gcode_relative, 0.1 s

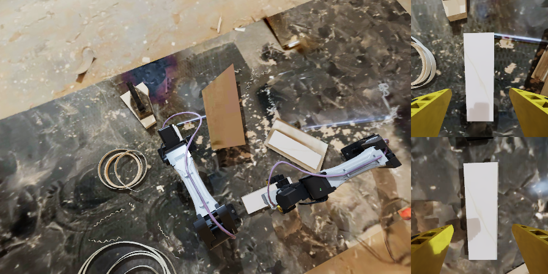R -9 123 83, 2 31 -95, 100 -5 1, 94. L 346 425 145, 34 1 -94, 2 -100 0, 94. Camera 114 395 1023, 25 -11 -96, -42 -91 0

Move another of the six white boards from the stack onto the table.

T1 G91 G1 X-1.3 Y0.1 Z0.9 A0.1 B0.0 C0.2 S94.0
T2 G91 G1 X-0.4 Y0.0 Z-0.7 A0.0 B0.1 C0.0 S94.4
